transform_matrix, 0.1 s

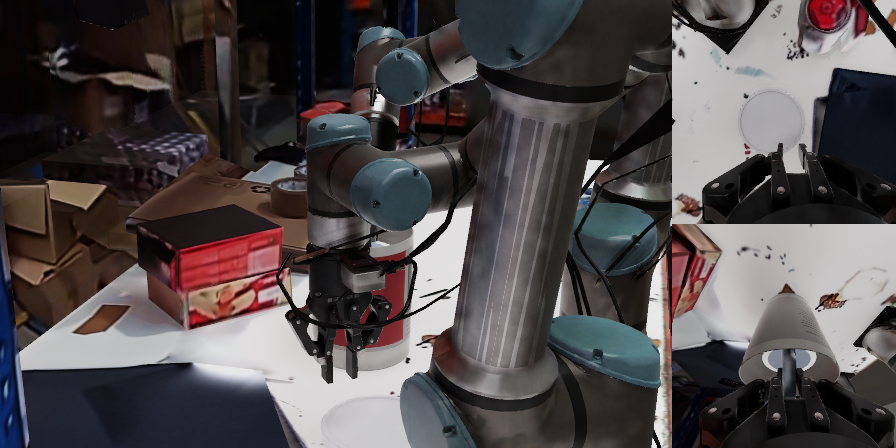R 342 -195 187, -8 64 -76, -99 -13 0, 25. L 314 27 81, 0 0 -100, 78 62 0, 29. Camera 6 1125 670, 26 -91 -33, -96 -27 0
right matrix: 0.103 -0.991 -0.081 0.342 -0.755 -0.131 0.642 -0.195 -0.647 -0.005 -0.762 0.187; gripper: 0.025
left matrix: -0.624 0.781 -0.002 0.314 0.781 0.624 -0.001 0.027 0.000 -0.002 -1.000 0.081; gripper: 0.029

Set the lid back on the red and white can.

right matrix: 0.102 -0.991 -0.083 0.342 -0.754 -0.131 0.643 -0.194 -0.648 -0.002 -0.761 0.168; gripper: 0.000
left matrix: -0.623 0.782 -0.002 0.314 0.782 0.623 0.000 0.027 0.002 -0.002 -1.000 0.081; gripper: 0.028
